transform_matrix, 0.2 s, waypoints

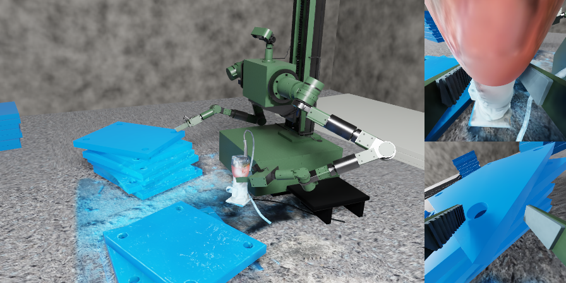R 397 -394 245, 93 1 -37, -11 -94 -31, 86. L 294 355 240, 61 -74 -29, -78 -63 -2, 64. Camera 938 1742 965, -32 -88 -34, -94 34 0
right matrix: 0.350 -0.112 0.930 0.397 -0.329 -0.944 0.010 -0.394 0.877 -0.309 -0.367 0.245; gripper: 0.086
left matrix: 0.166 -0.777 0.607 0.294 -0.232 -0.629 -0.742 0.355 0.958 -0.018 -0.285 0.240; gripper: 0.064

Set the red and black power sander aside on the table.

right matrix: 0.349 -0.112 0.930 0.398 -0.329 -0.944 0.010 -0.394 0.877 -0.309 -0.367 0.245
left matrix: 0.173 -0.756 0.631 0.292 -0.218 -0.654 -0.724 0.367 0.960 -0.012 -0.279 0.243; gripper: 0.023
